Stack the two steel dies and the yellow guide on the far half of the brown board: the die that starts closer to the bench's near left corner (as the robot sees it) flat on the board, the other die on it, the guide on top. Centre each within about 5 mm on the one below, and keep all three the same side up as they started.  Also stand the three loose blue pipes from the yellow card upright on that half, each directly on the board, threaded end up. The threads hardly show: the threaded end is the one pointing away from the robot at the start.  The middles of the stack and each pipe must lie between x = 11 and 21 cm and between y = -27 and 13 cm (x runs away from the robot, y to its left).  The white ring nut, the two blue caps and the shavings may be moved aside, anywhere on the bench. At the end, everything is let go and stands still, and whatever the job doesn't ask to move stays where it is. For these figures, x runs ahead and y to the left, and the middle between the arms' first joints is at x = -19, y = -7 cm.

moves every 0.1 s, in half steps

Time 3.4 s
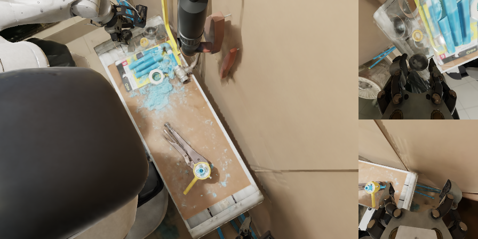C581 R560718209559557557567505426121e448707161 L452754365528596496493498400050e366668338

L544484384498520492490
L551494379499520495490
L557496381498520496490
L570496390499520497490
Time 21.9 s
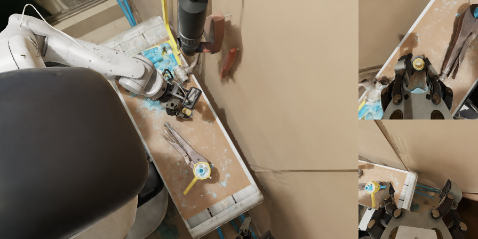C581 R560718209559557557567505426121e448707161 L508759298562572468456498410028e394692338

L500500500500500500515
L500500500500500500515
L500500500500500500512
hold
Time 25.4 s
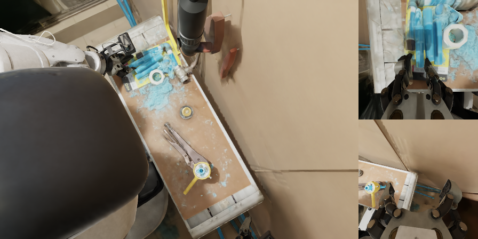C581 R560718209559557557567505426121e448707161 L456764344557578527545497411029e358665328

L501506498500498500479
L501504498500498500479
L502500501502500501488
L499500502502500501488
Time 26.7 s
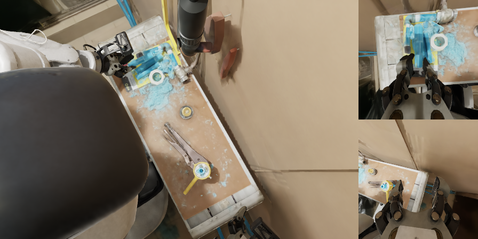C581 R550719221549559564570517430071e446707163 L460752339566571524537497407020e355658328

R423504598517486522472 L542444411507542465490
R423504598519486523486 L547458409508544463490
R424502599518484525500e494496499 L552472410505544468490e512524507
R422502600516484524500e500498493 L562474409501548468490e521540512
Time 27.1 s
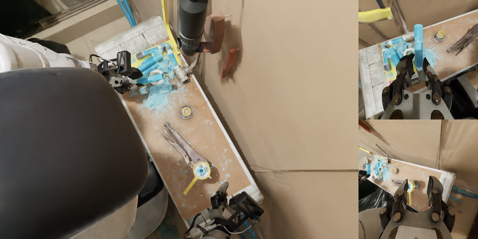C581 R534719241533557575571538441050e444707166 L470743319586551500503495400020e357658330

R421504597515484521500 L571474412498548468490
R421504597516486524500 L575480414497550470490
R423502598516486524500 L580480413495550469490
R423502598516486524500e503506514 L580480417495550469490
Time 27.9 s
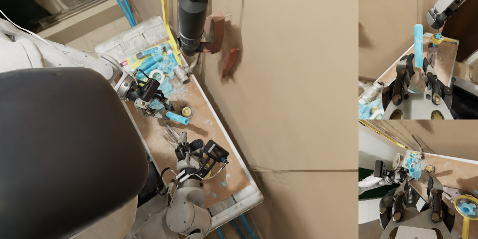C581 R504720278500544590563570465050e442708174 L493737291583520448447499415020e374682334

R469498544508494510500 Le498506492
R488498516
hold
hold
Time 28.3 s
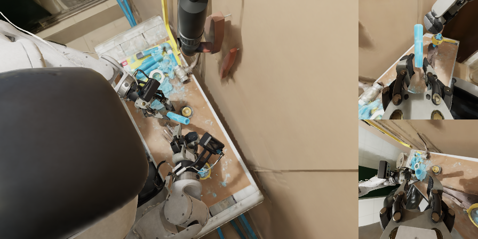C581 R501719282497542591562572468050e442709177 L494737290583519448447498415020e374683333

hold
R500512523498500499500
R497522547498500496500
R494518545
R495510532
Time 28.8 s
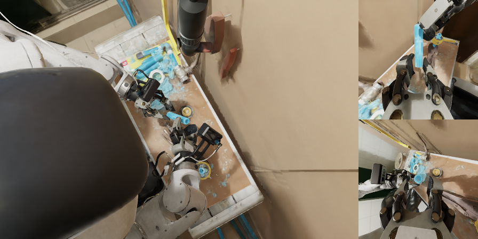C581 R501723288498543590563571467050e443709180 L494737290583519448447498415020e374683333

R500506516500500500460
R500500507502500501460
R499498502500500500470
R499498502500500500486
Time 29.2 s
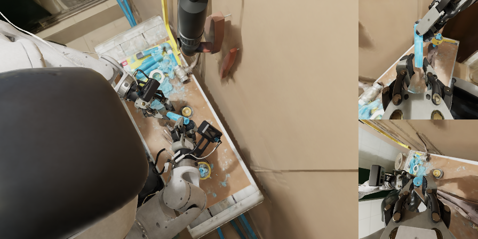C581 R501724290498543590563571467021e443710181 L494737290583519448447498415020e374683333

R499498502500500500487
R499498502500500500487
hold
hold
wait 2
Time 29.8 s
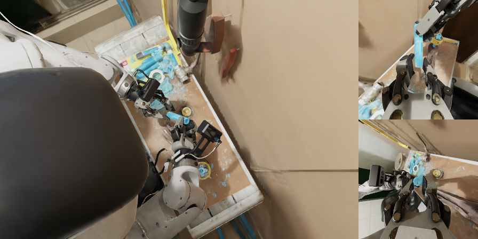C581 R501724290498543590563571467021e443710181 L494737290583519448447499415020e374683333

L500500500500500500523
L500500500500500500523
L500500500500500500517
hold
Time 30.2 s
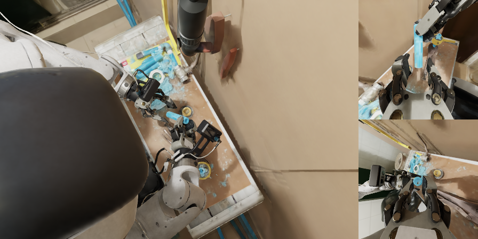C581 R500723290498543590563571467021e443710181 L494737290583519448447499415041e374682333

hold
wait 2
L470496519501498503500
L441494540500496504500
R518498497494500490490 L430508563501480517487
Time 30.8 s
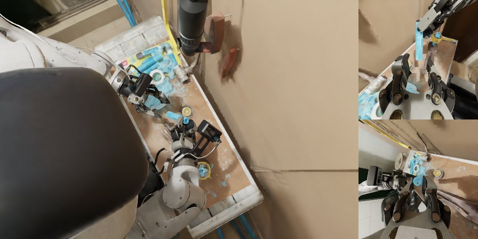C581 R501723290499544590563570467021e444710181 L487736296585521452451497413039e370675336

R535494495487500478490 L432518576501464529487
R543504507479500464490 L438524568499458532491
R541518517474500454490 L450528561499456532500e456448476
R535524523473498451490 L456526558499456532500e459462466
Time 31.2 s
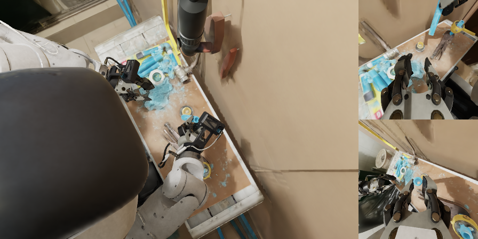C581 R510727291513556581579544457021e451712182 L476741311589541479482490402028e361662335

R533526522470496452490 L459522561499454532500
R537542524470498452490 L458522559499456532500
R539556528472498453490 L459522557499456532500
R524572526481496473490 L460522560498456531500
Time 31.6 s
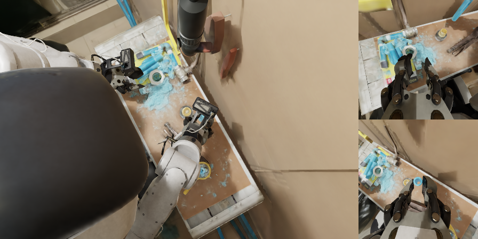C581 R518737296533564570587508452021e458714184 L467746324578562507518489402028e356658328

R514574523491498488490 L461520561499456530500
R509548508496500495490 L464520560501456529500e490522466
R499518502 L466522557500458528500e499532471
L480530542499472518500
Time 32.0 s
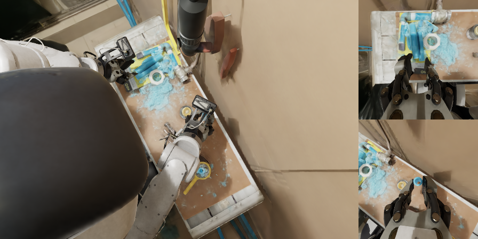C581 R520744298535564568588503452021e460714185 L460752335559576528547496412028e354662323

L492542525499484509500
L495532513500492504500
L500510504
hold
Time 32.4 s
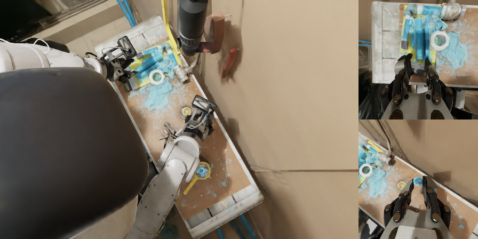C581 R520744298535564568588503452021e460714185 L459756338555578531552497414028e356667322

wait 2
R500510500 L515514514502496501500
R500518500 L531524526500492500500
R501518498 L526526518501494498500
R501516498 L510526506
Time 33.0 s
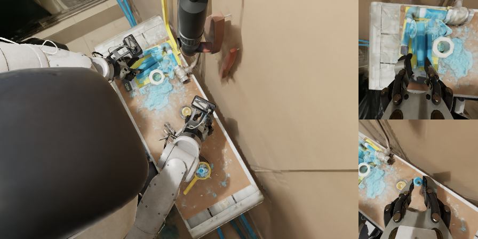C581 R519747298535564568588503452021e460714184 L463761341554578533555498416028e359672322

R501512498 L501526498
R499508497 L503520499
R501506498 L501516498
R501506498 L503510499
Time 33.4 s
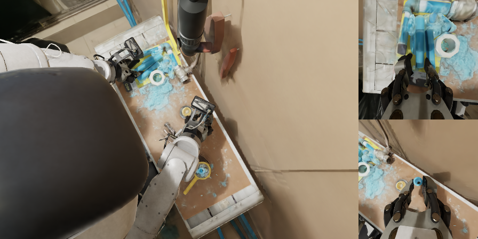C581 R519748298535564568588503453021e460714184 L463764341553578533555498417028e360675321

R501504498500500500521 L501506498500500500480
R501502498500500500521 L501502498500500500480
R501502498499500502516 L502500501500500500487
L502500501500500500487
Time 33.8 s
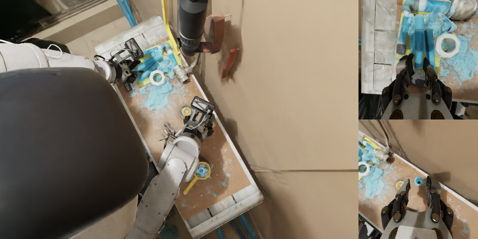C581 R519749298535564568588503453041e460714184 L463765340554578533555498417021e360675321

L500500500500500500487
hold
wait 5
R494484490 L498468496500502500490
R489470479 L495436492501504498490
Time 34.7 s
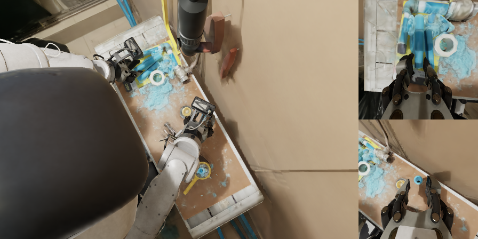C581 R519747297534565568588503452041e459714183 L463761340554578533554497416021e359673322

R482454468504500505500 L510422471506520485490
R475446460507500509500 L521426450508536475490
R476446462512502519509 L524446440509542473490
R473450467517500526508 L526462441511542474490
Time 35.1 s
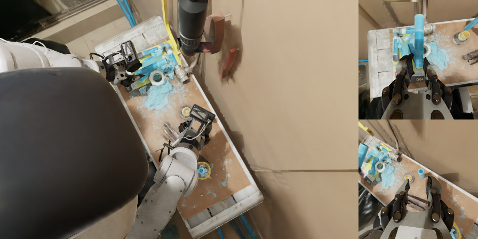C581 R513736290527563573587516453046e455713179 L468747330574564521531495405021e355663325

R480458472518502529505 L531472437507542472490
R483464474518502529500 L535478434505544473490e508502514
R483466478518502529500 L541480431504544474490e518518517
R485466479518502529500 L548480431502544473490
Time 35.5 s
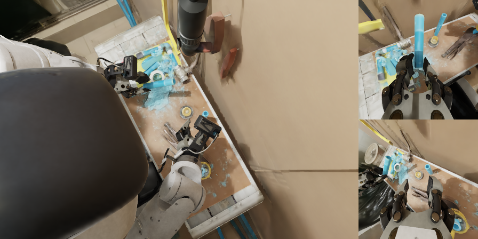C581 R509727286514558581581541457049e451712176 L476742315588547496498495400021e358664328

R483466481519502530500 L555482428498546473490
R485468479519502530500 L557484427495546474490
R485468479518500529500 L562484428495546474490
R486470480516502528500 L562484428496546472490
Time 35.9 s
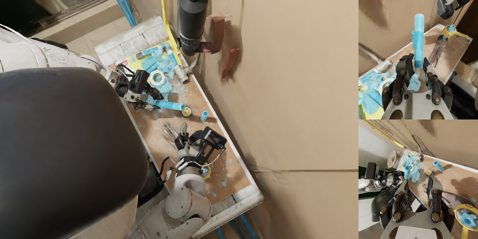C581 R505720282502548588569563465049e447710176 L486739298588529463463495407021e366673333

R489474484513502522500 L555484440498538476490
R489480487510502518500 L548486452498530480490
R495490492506500510500 L527490474497516489490
R499498497e506500490 L512496496
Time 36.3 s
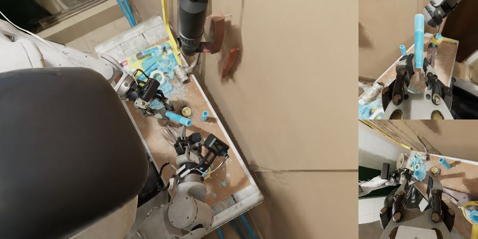C581 R504716280497542591562572468049e445710176 L493737290583519448447498415021e374682334

Re506500490
hold
hold
hold
R493512524500502496500
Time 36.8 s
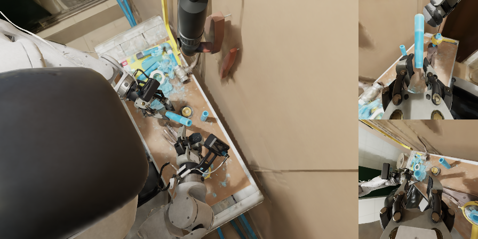C581 R504717281498542591562571468049e445710176 L493737290583519448447498415021e374682334

R487524546501504491500
R483522544
R490514532
R500504516500500500460
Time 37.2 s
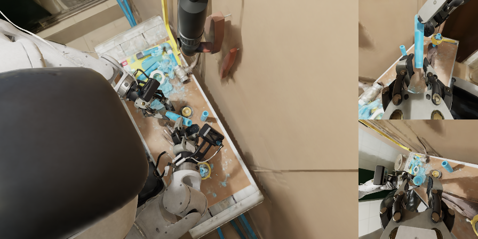C581 R502720288500542591564570467042e445710178 L493737290583519448447498415021e374682334

R499500506502500501460
R499500502502500501471
R499500502500500500485
R500498500500500500486
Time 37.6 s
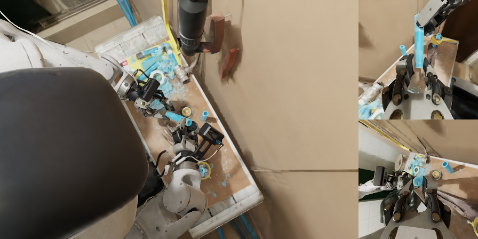C581 R502720288500542591564570468022e445710178 L493737290583519448447498415021e374682334

R500498500500500500486
hold
hold
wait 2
L500500500500500500522
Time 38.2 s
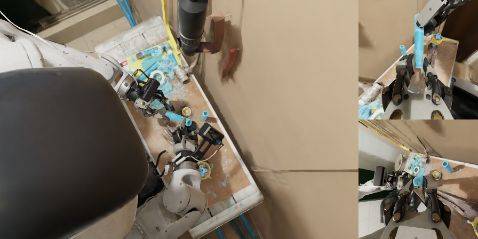C581 R502720288500542591564570467022e445710178 L493737290583519448447498415023e374682334

L500500500500500500522
L500500500500500500516
hold
hold
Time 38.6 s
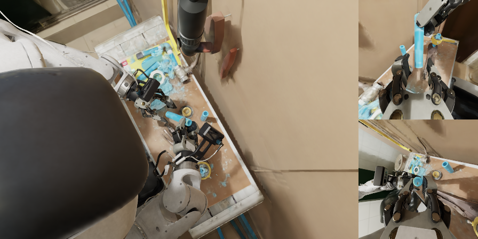C581 R502720288500542591564570467022e445710178 L493737290583519448447498415041e373681334

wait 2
L471496522501496503500
L440494541500492504500
R517496494494500490490 L428508557500474519487
R538492488487500478490 L432520567499458530487
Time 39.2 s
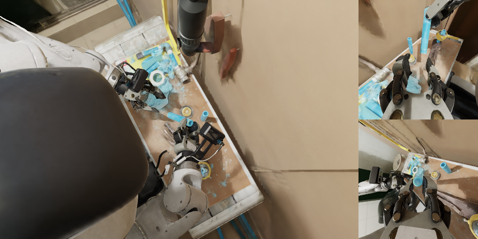C581 R504720288502545589567566465022e447711178 L484737300588526460460494408034e367671336

R549502488478500466490 L441524556497456533491
R550516490473498456490 L452528548497454533500
R546522493470498452490 L460524544498454531500e457474455
R548522494470498452490 L463524543498454531500e461484449
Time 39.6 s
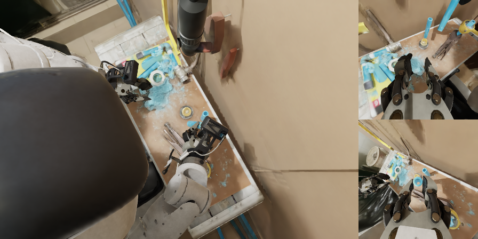C581 R515724285519559579583534455022e455713177 L475743311588547490496488401029e359663330

R548538498471498455490 L464522548498452531500
R553556501469498454490 L465520547496452530500
R535570507480498472490 L466520545497452528500
R519572511491498488490 L465520547499452530500
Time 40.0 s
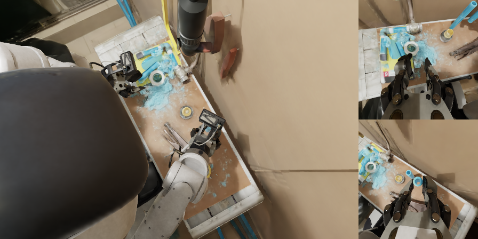C581 R524736286534563569588504452022e461714176 L467748322573566519534490406029e354664322

R509548505495500497490 L466522545497454528500
R503518499 L472520544496456526500
L483532532499468518500
L493542519499482509500e514548462
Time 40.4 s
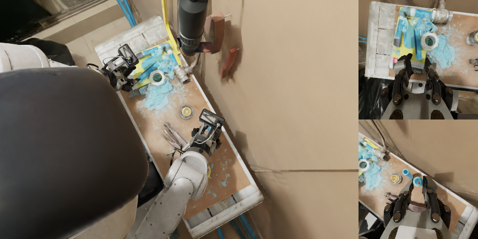C581 R524740287535564568588503452022e462714176 L462754330553577535559497419029e356671316

L495532509499492506500e507528469
L498512503
hold
hold
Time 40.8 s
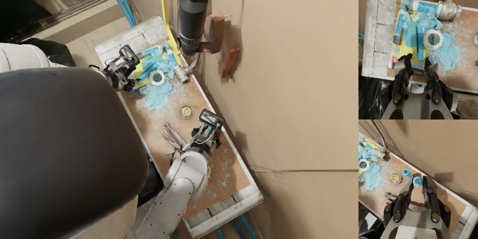C581 R524740287535564568588503452022e462714176 L461757331551578536561497421029e357675313

hold
R500510500 L516514508502496501506
R500520500 L534528513500492500506
R498522499 L527530509
R498518496 L510530503e510526471
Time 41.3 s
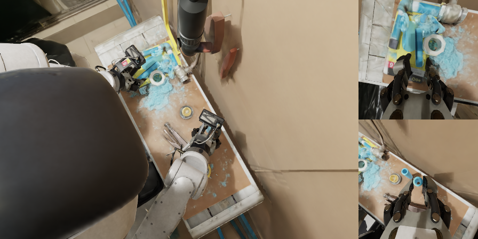C581 R525742287535564568588503452022e462714176 L465762332550578538563497422034e360681312

R499512497 L500526500e504516470
R499510497 L499516502
R499506497500500500520 L501506503502500501474
R499504497500500500520 L502502501503500499474
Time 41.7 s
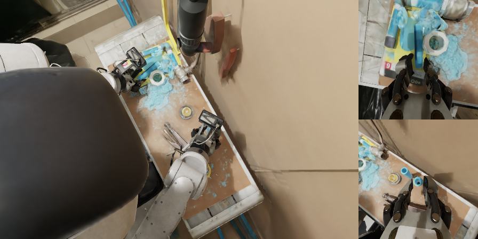C581 R524744287535564568588503453032e462714176 L465765332550578538563498423022e361683308

R501504498500500500515 L500500500500500500484
L497500501500500500488
L497500501500500500488
L497500501500500500488
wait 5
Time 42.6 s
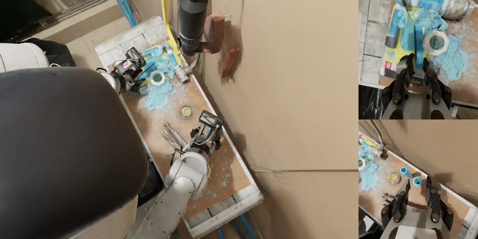C581 R525744287535564568588503452041e462713175 L465765333550578538563498423020e360682308

R494486490 L499466495501502498490
R489472479 L496432491502506497490
R477454472503500507500 L508422475506524485490
R469446470507500511500 L516430461509542477490
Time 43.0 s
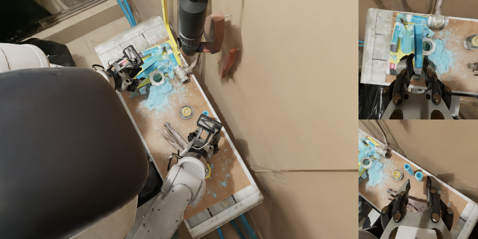C581 R521738283533564569588507453041e459713172 L467752329561572534553495415020e356675311

R467448478514500520509 L516452454510546476490
R463460487516500528509 L518466457513546475490e484456523
R468468495518502529506 L522476455510548476490e495472527
R471472501519502530500 L525478454507546476490
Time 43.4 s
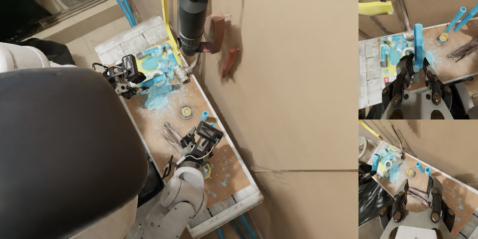C581 R513730281520561577584529455049e454711171 L472744318582556512519494402020e354666317

R471476501518502529500 L534480451506546474490
R471476501518502529500 L542482446504548474490
R470476503519500530500 L550484439499548474490
R473478502519500530500 L557484436498548473490
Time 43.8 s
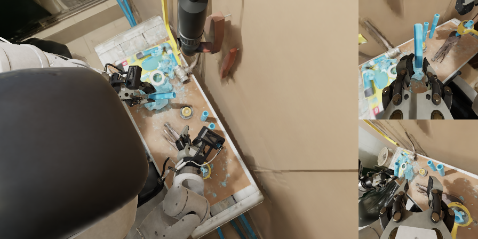C581 R507724281507552585575553461049e450710172 L481740305590539482483494402020e359669326

R473480502518502529500 L561486434496548472490
R473480502516502528500 L562484435496548472490
R476482502512500523500 L555486447497540477490
R483484501509500520500 L549486457498534480490
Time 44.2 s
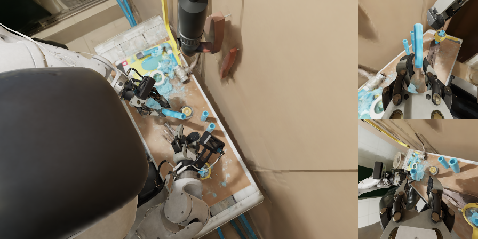C581 R502720282498544590564570467049e446709173 L491738292585523452451497413020e369680331

R492492502506502510500 L529492478498518487490
L514498497500504496490e510516492
Le499506490
hold
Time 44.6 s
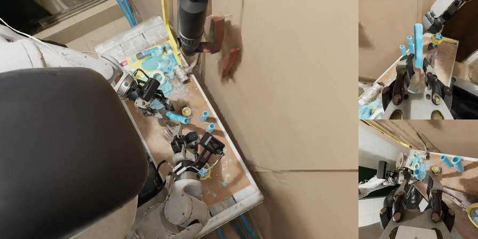C581 R501719282497543590562572468049e445709173 L493737290583520447447498415020e373683331

hold
hold
R495506516499500497500
R492512533497500493500
R490514540
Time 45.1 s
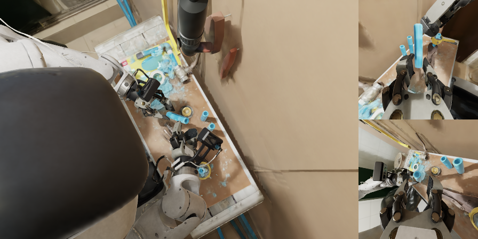C581 R501721285499544590563570466049e445709175 L493737290583520448447498415020e373684331

R494512538
R498510527
R499506518
R499502509500500500460
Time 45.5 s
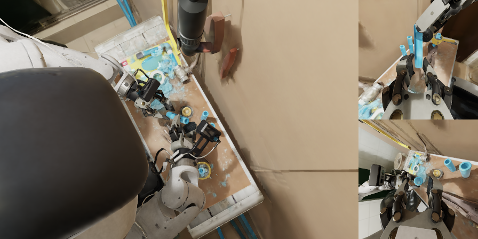C581 R500723290499544590563570467043e446710178 L493737290583520448447498415020e373684331

R500500504500500500460
R499498502500500500470
R499498502502498501487
R499498502502498501487
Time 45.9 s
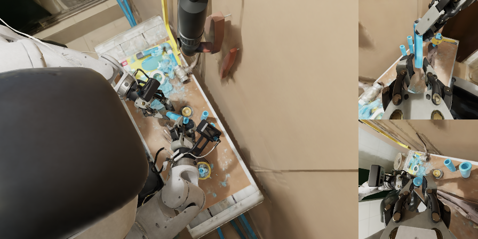C581 R500723290499544590563570467021e446710178 L494737290583520448447498415020e373684331

R499498502500500500487
hold
hold
hold
